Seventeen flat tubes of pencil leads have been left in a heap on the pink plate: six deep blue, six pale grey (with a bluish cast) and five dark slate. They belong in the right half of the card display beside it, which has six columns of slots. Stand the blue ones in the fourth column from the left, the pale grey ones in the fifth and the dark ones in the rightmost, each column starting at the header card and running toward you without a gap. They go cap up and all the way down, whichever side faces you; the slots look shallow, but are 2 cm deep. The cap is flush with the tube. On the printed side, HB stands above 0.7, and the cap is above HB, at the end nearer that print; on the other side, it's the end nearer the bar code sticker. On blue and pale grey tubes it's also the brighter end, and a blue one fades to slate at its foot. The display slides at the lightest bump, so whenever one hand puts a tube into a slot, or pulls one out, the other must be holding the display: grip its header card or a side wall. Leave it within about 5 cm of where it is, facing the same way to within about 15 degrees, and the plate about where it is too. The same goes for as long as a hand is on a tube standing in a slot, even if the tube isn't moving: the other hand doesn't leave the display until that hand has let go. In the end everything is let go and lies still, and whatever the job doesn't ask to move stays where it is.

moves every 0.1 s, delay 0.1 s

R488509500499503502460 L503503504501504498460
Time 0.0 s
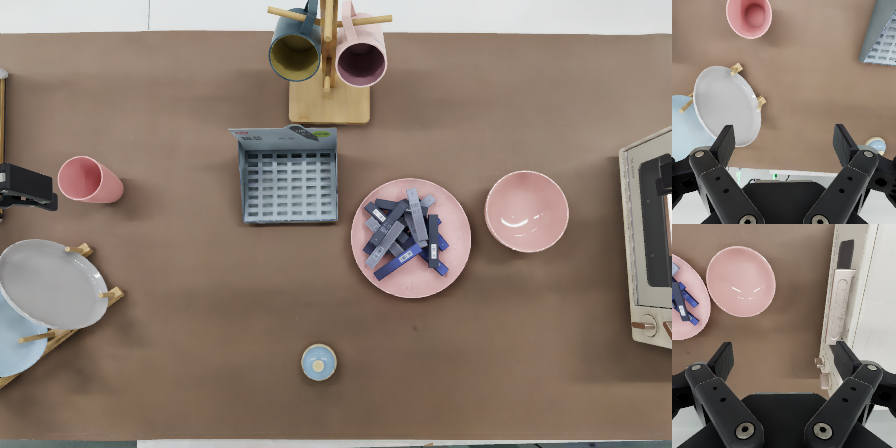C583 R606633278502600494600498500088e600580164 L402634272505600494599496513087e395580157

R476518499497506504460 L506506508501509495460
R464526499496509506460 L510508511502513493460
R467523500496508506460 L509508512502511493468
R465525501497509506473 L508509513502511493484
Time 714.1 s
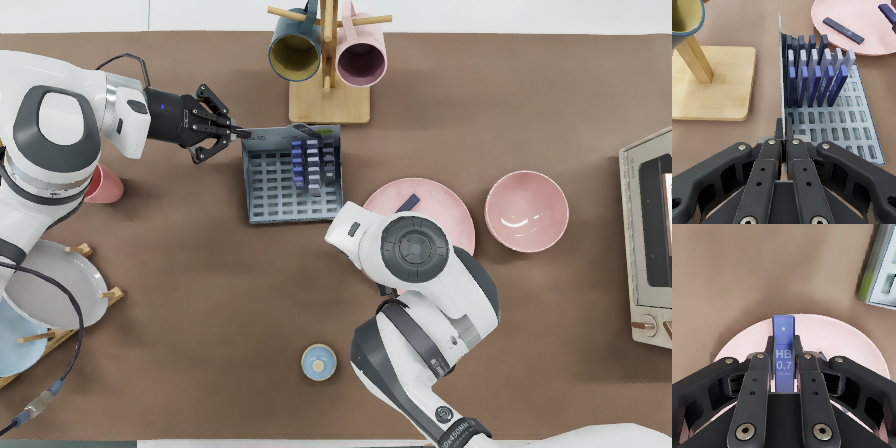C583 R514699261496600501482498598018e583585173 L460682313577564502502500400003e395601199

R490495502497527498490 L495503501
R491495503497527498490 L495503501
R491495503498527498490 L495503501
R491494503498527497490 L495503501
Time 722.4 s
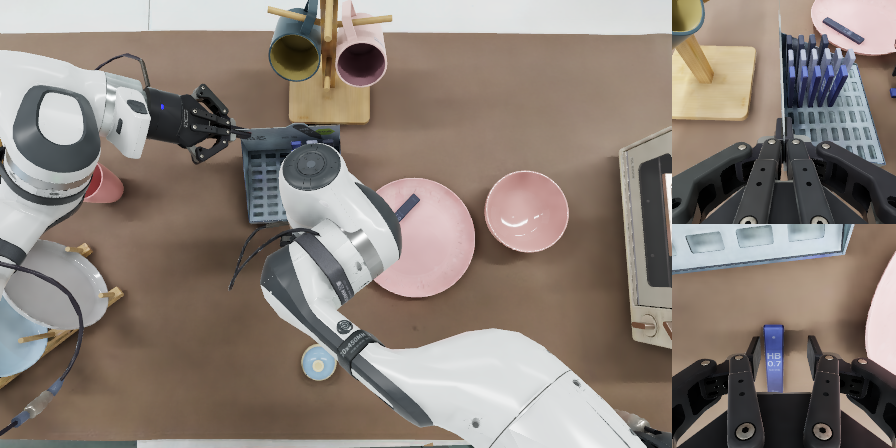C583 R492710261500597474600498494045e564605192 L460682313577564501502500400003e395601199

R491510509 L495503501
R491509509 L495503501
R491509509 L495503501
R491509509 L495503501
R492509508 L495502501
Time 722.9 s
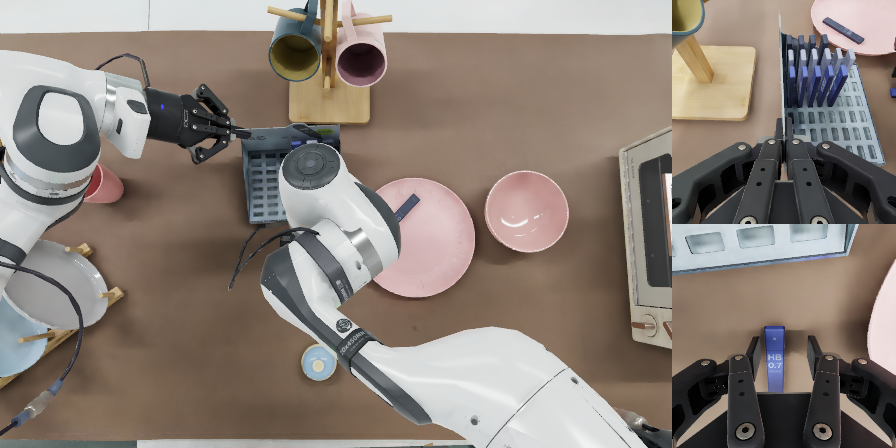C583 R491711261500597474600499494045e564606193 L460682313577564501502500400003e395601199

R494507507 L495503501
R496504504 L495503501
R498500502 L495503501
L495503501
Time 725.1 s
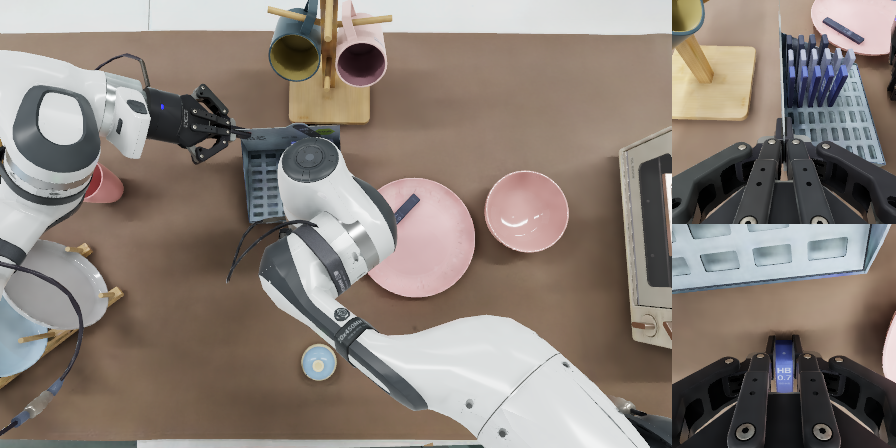C583 R489713263498596473600501493018e564608195 L460682313577564501502500400003e395601199

R502500502 L495502501
R502490502 L495503501
R501480502 L495502501
R501465502504499499490 L495502501
R501452501507498499490 L495503501
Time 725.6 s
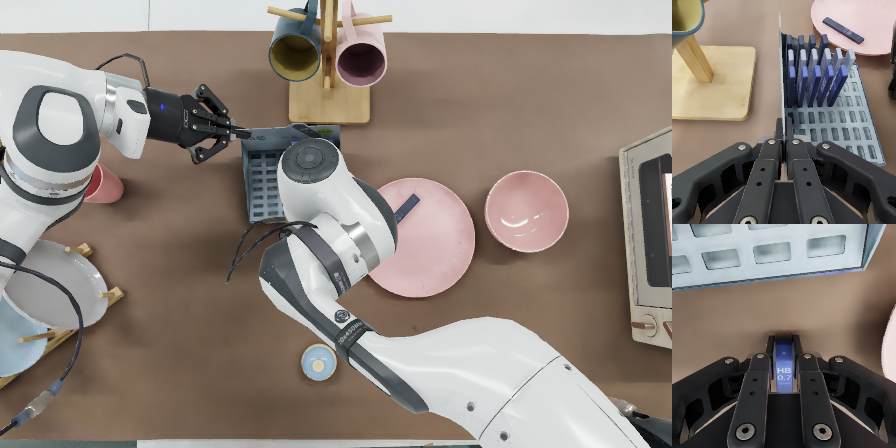C583 R489711263497597474600501493018e564607194 L460682313577564501502500400003e395601199

R502452500513495497490 L495502501
R504458498519493496490 L495502501
R504468497523492495490 L495502501
R503475496525491495490 L495502501
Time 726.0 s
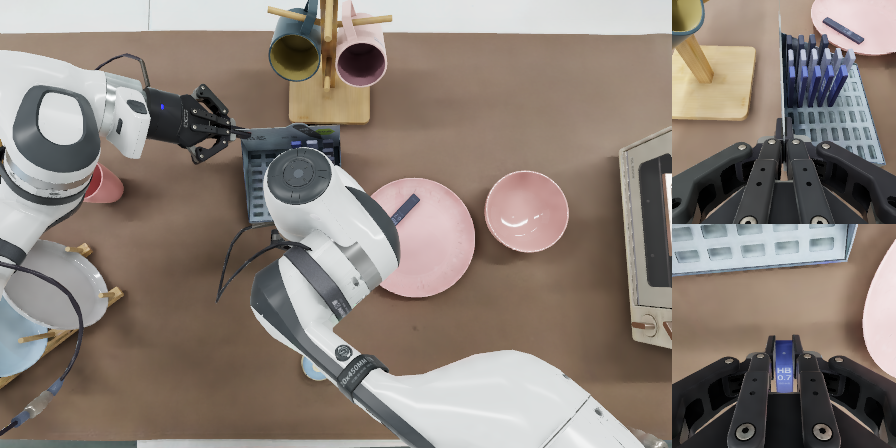C583 R487699264499599487600501497018e566600187 L460682313577564501502500400003e395601199

R504479496525491495490 L495502501
R505480497525491494490 L495503501
R505480499525491494490 L495502501
R504480500525491494490 L495502501
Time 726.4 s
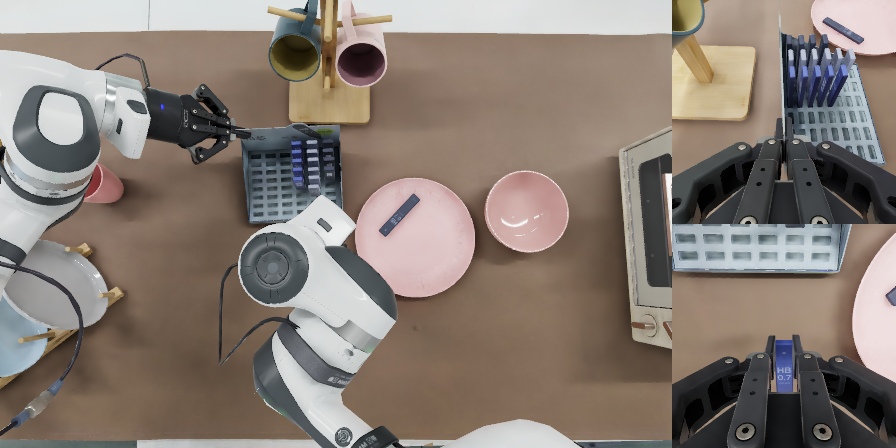C583 R487693263504599513600495506018e568592177 L460682313577564501502500400003e395601199

R503480500525492494490 L495502501
R502479501524492493490 L495502501
R502479501524492493490 L495502501
R501478502524492492490 L495503501
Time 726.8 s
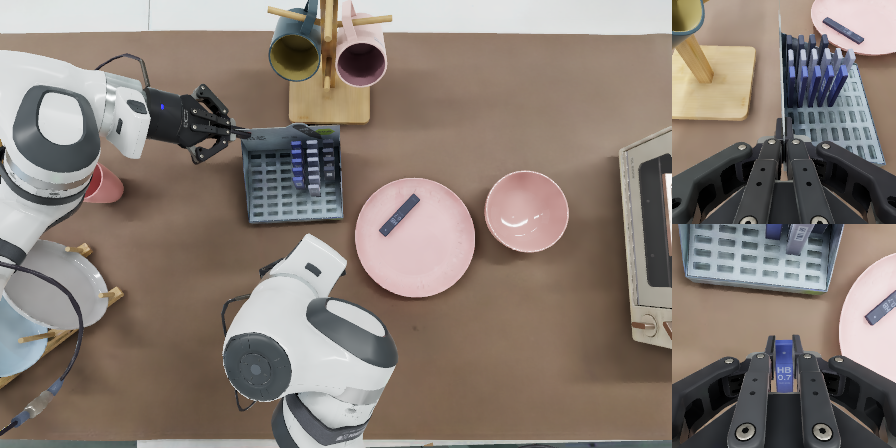C583 R487689262508592538598486512018e570588169 L460682313577564501502500400003e395601199

R500477503525492492490 L495502501
R499476503525493492490 L495502501
R498476503525493492490 L495503501
R499475503525494491490 L495503501
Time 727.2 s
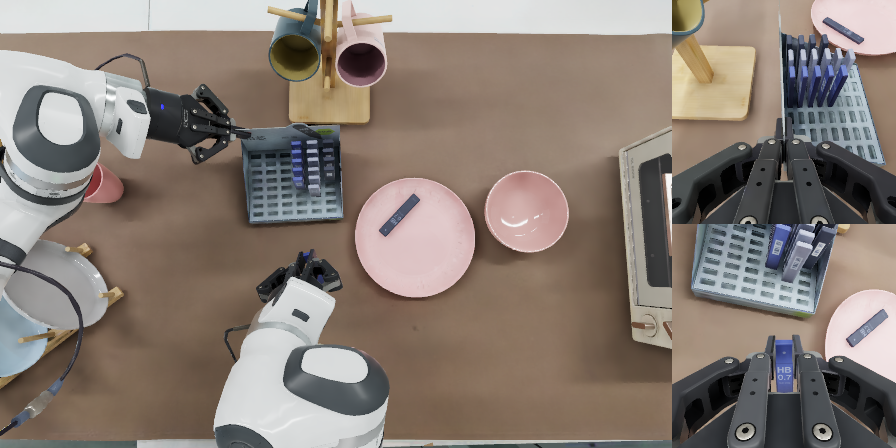C583 R486685261511579560595474516018e571586164 L460682313577564501502500400003e395601199

R500474504525495490490 L495502501
R500472505525496490490 L495502501
R499471505526496489490 L495502501
R499470506526496489490 L495502501
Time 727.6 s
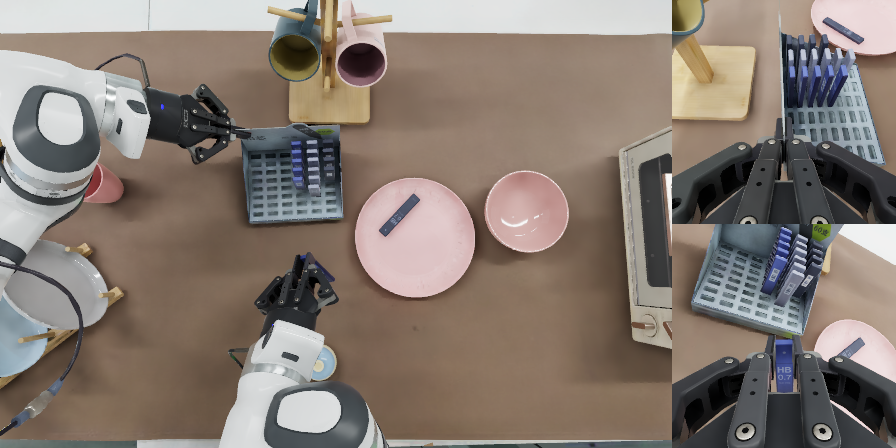C583 R485681260513562578591461515018e570585161 L460682313577564501502500400003e395601199

R498470505527497489490 L496502501
R496470505527497489490 L495502501
R494471505527498489490 L496502501
R492474506526498489490 L496502501
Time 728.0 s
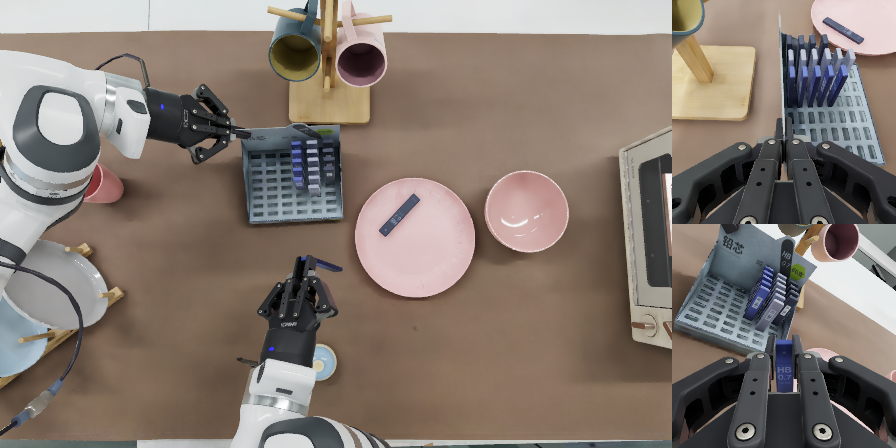C583 R486674259515539591585448508018e568586159 L460682313577564501502500400003e395601199

R491481507519499493490 L496502501
R490488508513500496490 L495502501
R490490510508500499490 L495503501
R491489511506501500490 L496502501
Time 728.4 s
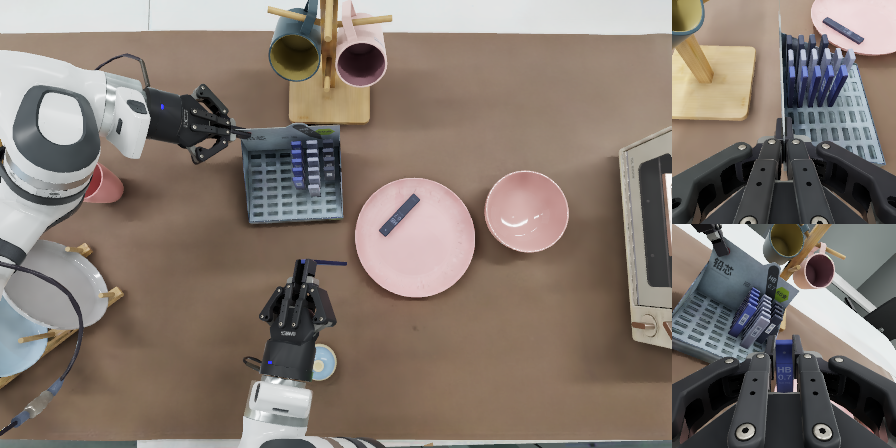C583 R486671258516524596580441501018e566586158 L460682313577564501502500400003e395601199

R491489510506501500490 L495502501
R491489510506501500490 L495502501
R491492509504501500490 L496502501
R491496507 L496502501
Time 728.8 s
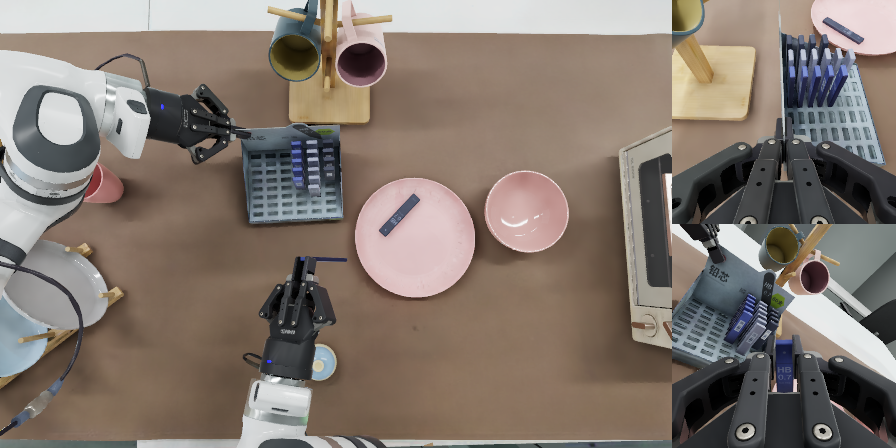C583 R486669259516520597580440499018e565587158 L460682313577564501502500400003e395601199

R493499504 L495502501
R496501502 L495502501
L495502501
L496502501
